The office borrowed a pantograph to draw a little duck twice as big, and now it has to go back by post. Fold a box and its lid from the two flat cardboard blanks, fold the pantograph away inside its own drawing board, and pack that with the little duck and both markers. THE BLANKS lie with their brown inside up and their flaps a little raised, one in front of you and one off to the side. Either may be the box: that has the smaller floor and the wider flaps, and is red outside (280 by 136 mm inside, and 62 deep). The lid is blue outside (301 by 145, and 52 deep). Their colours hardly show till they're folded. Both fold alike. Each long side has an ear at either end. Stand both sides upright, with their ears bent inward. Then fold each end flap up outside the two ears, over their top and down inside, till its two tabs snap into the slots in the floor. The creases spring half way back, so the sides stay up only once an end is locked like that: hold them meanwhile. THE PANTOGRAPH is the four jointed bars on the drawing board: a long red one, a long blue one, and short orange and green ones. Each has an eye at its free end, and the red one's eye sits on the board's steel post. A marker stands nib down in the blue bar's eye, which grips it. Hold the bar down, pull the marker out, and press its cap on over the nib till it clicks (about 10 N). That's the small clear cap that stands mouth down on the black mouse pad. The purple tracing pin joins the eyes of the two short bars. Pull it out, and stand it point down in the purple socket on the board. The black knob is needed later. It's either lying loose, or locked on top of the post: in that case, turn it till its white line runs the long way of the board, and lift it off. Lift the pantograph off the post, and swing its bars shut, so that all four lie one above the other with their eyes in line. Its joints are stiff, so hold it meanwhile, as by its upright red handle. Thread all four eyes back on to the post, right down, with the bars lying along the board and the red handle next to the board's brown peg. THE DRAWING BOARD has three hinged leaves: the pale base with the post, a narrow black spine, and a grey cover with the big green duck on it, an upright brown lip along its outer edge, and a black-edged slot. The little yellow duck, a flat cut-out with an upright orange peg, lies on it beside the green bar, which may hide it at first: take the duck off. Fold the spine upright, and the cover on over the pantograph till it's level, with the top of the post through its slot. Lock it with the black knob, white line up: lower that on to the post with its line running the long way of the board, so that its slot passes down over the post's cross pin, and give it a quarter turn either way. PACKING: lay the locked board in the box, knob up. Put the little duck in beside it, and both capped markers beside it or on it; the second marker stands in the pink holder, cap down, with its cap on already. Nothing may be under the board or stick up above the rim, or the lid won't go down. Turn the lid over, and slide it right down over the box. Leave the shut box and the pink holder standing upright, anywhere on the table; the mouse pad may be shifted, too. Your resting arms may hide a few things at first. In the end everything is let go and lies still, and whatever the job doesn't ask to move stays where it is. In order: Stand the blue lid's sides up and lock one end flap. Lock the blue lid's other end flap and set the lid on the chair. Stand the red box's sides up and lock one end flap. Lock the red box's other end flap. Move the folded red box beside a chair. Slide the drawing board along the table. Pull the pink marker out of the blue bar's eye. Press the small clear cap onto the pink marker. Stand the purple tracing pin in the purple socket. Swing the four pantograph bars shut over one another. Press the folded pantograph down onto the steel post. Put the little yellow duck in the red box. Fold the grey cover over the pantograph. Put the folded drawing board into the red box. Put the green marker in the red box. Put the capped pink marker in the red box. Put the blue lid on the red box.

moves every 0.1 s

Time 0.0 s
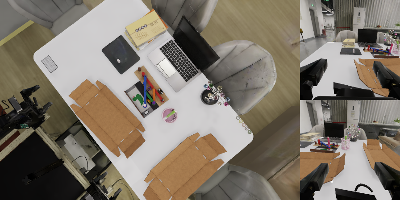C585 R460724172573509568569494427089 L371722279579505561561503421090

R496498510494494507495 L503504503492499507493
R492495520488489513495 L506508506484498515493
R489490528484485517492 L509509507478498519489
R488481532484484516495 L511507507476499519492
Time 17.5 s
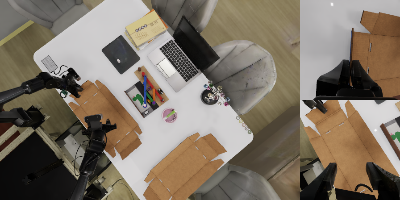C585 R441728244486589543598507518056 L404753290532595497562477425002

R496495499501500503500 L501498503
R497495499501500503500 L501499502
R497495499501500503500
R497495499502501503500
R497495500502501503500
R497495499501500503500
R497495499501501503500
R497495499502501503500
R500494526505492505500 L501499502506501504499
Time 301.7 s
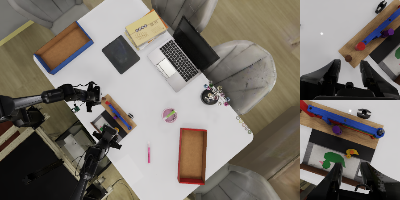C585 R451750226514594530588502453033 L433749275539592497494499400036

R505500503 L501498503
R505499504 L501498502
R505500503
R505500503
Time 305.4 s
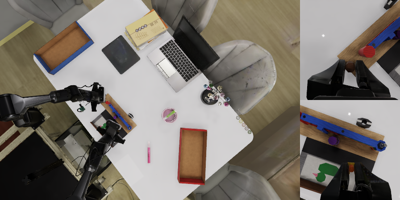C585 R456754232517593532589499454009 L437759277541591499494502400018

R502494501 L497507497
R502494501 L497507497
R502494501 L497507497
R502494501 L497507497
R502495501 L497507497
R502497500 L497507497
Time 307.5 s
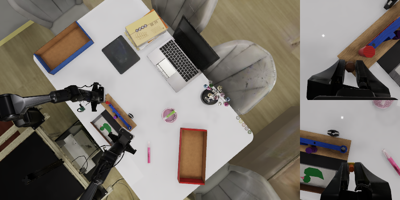C585 R475742223524592531580499441009 L437759277541591499494502400018

R539505483502508498492
R540505483502508498492
R540505484502508498492
R541505485502508498492
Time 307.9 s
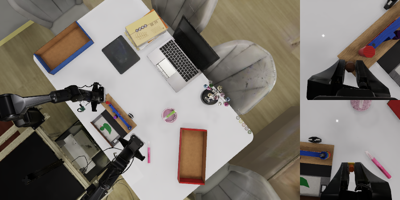C585 R488742216529591530574499433009 L437759277541591499494502400018

R542505486502508498492
R543503487503508498492
R543501487503508497492
R543500487503508497492
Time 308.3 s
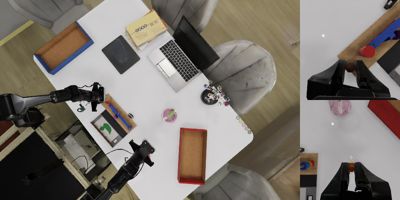C585 R501742210533590528567498426009 L437759277541591499494502400018

R544500486503508497492
R544500486503508497492
R544499486503508496492
R544498486504508496492
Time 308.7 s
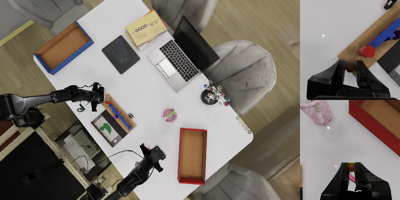C585 R515741203537589526560498420009 L437759277541591499494502400018

R544498486504508496492
R544497485504509496492
R544496484503509496492
R543496484503509497492
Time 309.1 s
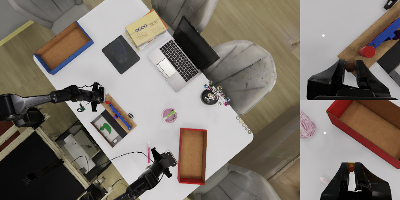C585 R528741197542587524552498415009 L437759277541591499494502400018

R542495484503508497492
R541495484503508497492
R541494484503508496492
R542492484503508496492
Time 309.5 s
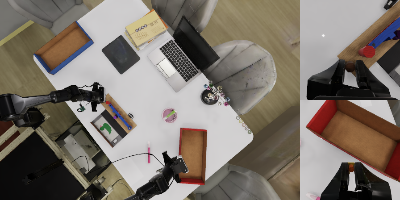C585 R541740191547586522544499410009 L437759277541591499494502400018

R542491484503509496492
R542490483504509496492
R542489483504509495492
R543488482503509495492
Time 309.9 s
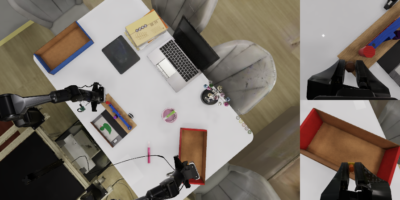C585 R555739185551584519536499407009 L437759277541591499494502400018

R542487483504509495492
R541493487503508495492
R541499490503507495492
R538509498502505495492
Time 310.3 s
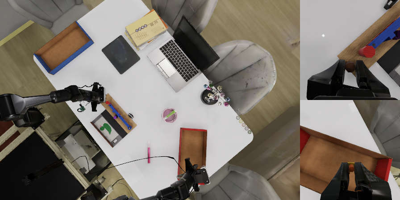C585 R568742181554583516528500404009 L437759277541591499494502400018

R533514503502503495492
R522507504502501495492
R517502505502501495492
R516497505502501493492
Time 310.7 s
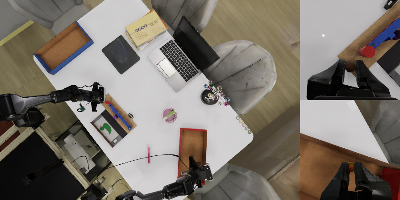C585 R574751182553583515527501404009 L437759277541591499494502400018

R516497505502501493492
R514497504502501493492
R512492504502500493492
R510484504503500493492
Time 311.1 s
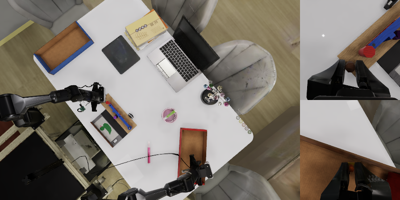C585 R575757182553584515527500404009 L437759277541591499494502400018

R509479504503500492492
R509477504503500492518
R508477504502500492518
R507478503502501493514
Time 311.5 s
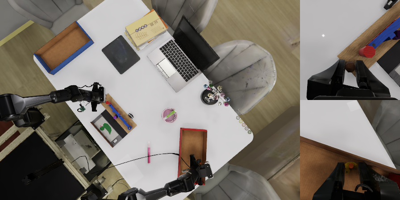C585 R576757182554583515527500404025 L437759277541591499494502400018

R507478503502501494500
R507478503502501494500
R506478503502500494500
R505479503502500494500
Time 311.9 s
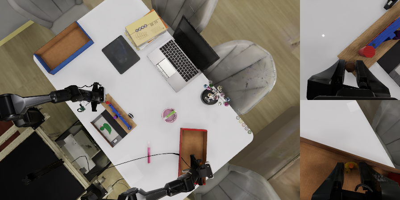C585 R576757182554583515527500404026 L437759277541591499494502400018

R504476502502500494500
R502473502502500494500
R501471502502500494500
R501468501502500494500
R501466501502500493500
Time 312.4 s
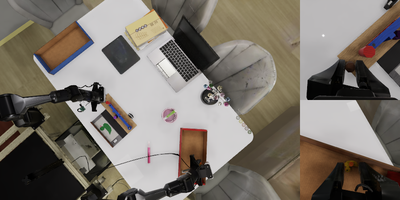C585 R575755182554583515527500404026 L437759277541591499494502400018

R500467501502500494500
R500470501502500494500
R502473502502500494500
R503476502502500494500
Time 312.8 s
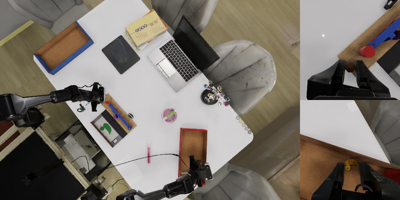C585 R575753182554583515527500404026 L437759277541591499494502400018

R504477502502500494500
R504477502502500494500
R504476502502500494500
R504476502502500494500
R504476502502500494500
R504476502502500494500
R504476502502500494500
R504480502502500495500
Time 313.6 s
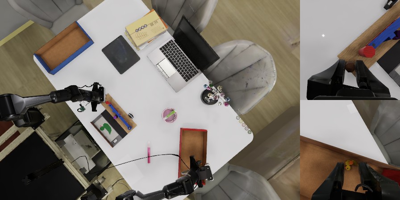C585 R575750182556581516527500404026 L437759277541591499494502400018

R503487502501500496500
R502494501
R502498501
R502498501
R502498501
R502498501
R502498501
R501498501
R501498501
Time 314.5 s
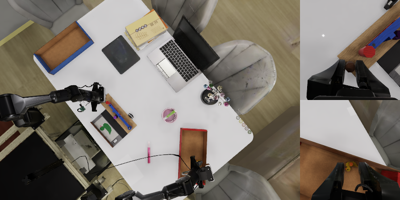C585 R575748182557580516527500404026 L437759277541591499494502400018

R501498501
R501498501
R501498501
R490489497500500501500 L499501499
R478480494499500504500 L499502499
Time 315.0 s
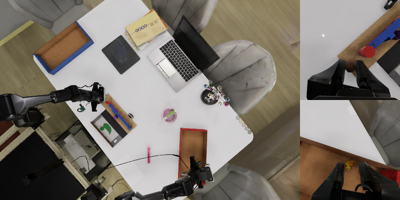C585 R574747182557581516527500404026 L437759277541591499494502400018

R477478493499500504500 L498502499
R471482497498494506500 L498503498500500501490
R465491500496488509500 L497504498
R458504506495483511500 L497505498499500502490
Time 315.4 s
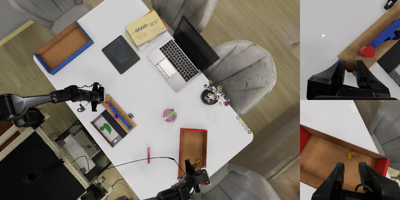C585 R565739181552584518534499406026 L437759277541591499494502400018

R455512510496482511500 L496506497
R461515511497485509500 L496506497
R460515515497484508500 L496506497
R457514518498482507500 L496506497
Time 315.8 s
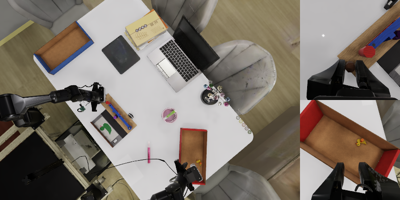C585 R553740183542588523550499414026 L437759277541591499494502400018

R465512516499485505500 L496506497
R464511516499485505507 L496506497
R461512517499484506507 L496506497
R465512515499486506500 L496506497
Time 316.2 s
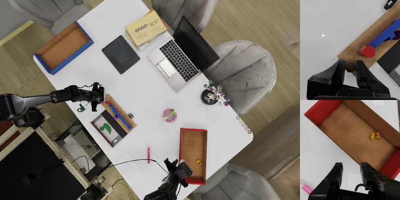C585 R542741187535589528564499423033 L437759277541591499494502400018

R462514516499485507505 L497506497
R457515517499484507500 L497505497
R460516515499486508500 L497505497
R458516515499485508500 L497505497
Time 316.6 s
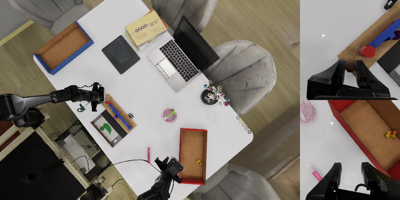C585 R531741191529590532576499435037 L437759277541591499494502400018

R455516516499484509500 L497505497
R457517514499485509500 L497505497
R454517514499484510508 L497505497
R450517515499482511508 L497505498
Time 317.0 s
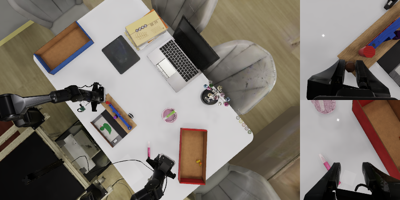C585 R520741194522591535585499448042 L437759277541591499494501400018

R455517513499485511500 L497504498
R453517514499484511505 L497504498
R449518515499483511500 L497505498
R453518513499485511500 L497505498
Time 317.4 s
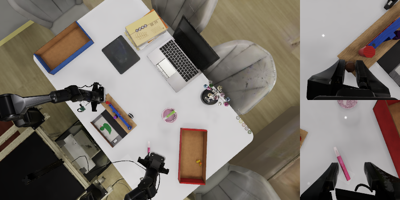C585 R509741198515592537593500463048 L437759277541591499494501400018

R450518513499484512500 L497504498
R447517514499483512500 L497504498
R452517512498484512500 L497505498
R450517512498484512508 L497505498
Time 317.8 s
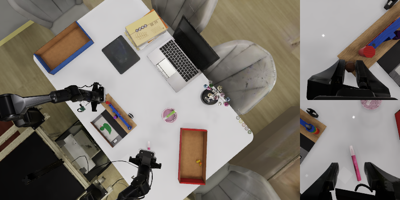C585 R498741202507592539598501479050 L437759277541591499494501400018

R446518512498483513508 L497505498
R450518510498485513500 L497504498
R448517510498483513500 L497505498
R444517511498482513500 L497504498
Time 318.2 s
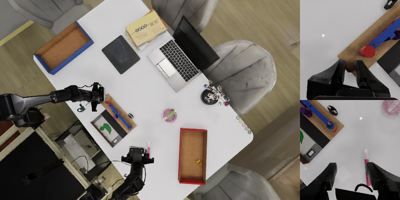C585 R487741205500592540600502496056 L437759277541591499494501400018

R448517509498484513500 L497504498
R446516509498484513500 L497505498
R444516509498483513500 L497505498
R448516508497485513500 L497505498
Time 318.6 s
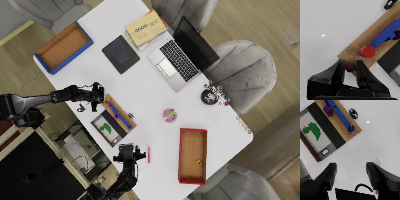C585 R476741209493591541599503512056 L437759277541591499494501400018

R446516508497483514500 L497504498
R443516508497482514500 L497504498
R447516506496484514500 L497505498
R445515506496484513500 L497505498
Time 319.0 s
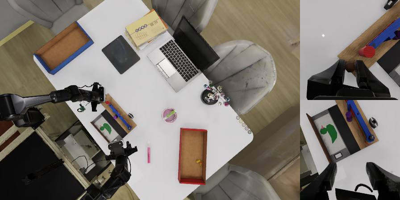C585 R464742213484590540596503529056 L437759277541591499494501400018

R442515506496483513500 L497504498
R447515504496485513500 L497504498
R448523504496483513500 L498503498
R448529503496483513500 L498503499
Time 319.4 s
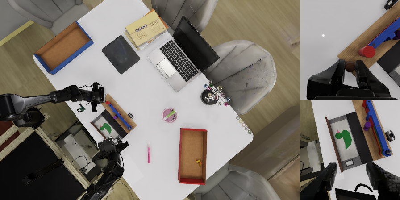C585 R452742216476589539589504545056 L437759277541591499494501400018

R457529501496486512500 L498502499
R463534499495487512500 L499502499
R468537497495489512500 L499501499500500501490
R470538495494490512500
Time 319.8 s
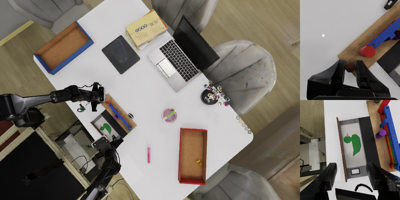C585 R446747218471588538582502557056 L437759277541591499494502400018

R471535494494491512500
R472531494493492512500 L499501500
R474528493493493512500 L499500500
R475526492493494512500 L500500500
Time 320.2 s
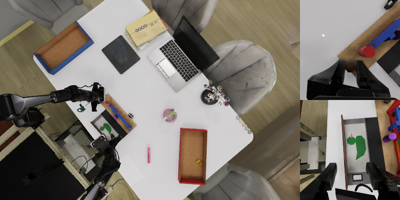C585 R443752219468587538578501562056 L437759277541591499494502400018

R475526491492495513500 L500500500500500500490
R475526491492495513500 L500499500
R475525491492495513500 L500499501
R475524491492495512500 L501499501
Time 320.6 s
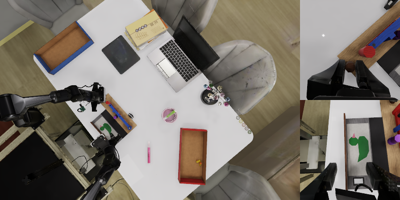C585 R442755219467587537576501566056 L437759277541591499494502400018

R476521490492496512500
R477519490492498512500
R478517489492498512500
R479517489491499512500
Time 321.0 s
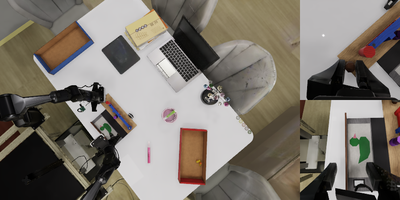C585 R441756220466587537575501566056 L437759277541591499494502400018

R479516489491498512500
R479516489491498513500
R479516489491499513500
R479516489491498512500
R479516489491498512500
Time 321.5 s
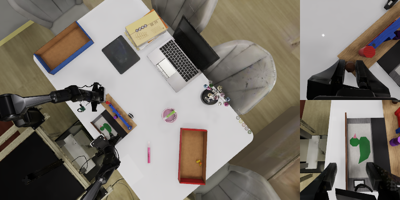C585 R441756220466587537575501566056 L437759276541591499494501400018

R479516489491498512500
R479516489491499513500
R479516489491499513500
R479516489491498512500
R500500500500500500500 L500500500
hold
R496503498
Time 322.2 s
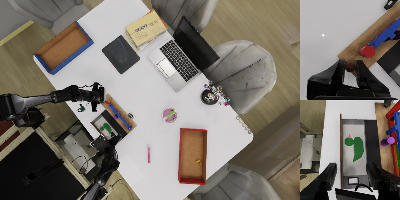C585 R444753221472587541575493565056 L437759276541591499494501400018

R488510494495498507500
R486513493494498509500
R486512494494498508500
R486512493494498508500
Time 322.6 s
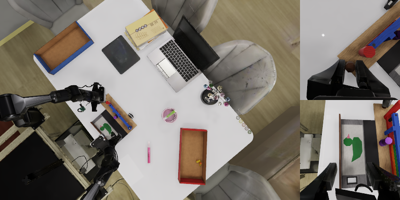C585 R444753221473587542575491566056 L437759276541591499494501400018

R486512493494499509500
R486512494494499509500
R486512493494499509500
R486512493494499509500
R486512494494499509500
R486512493494499509500
R486512493494499509500
R486512494494499509500
R486512493494499509500
R486512493494499509500
R486512493494499509500
R486512493494499509500
R486512493494499509500
R488510494495499507500
R492507496496499505500
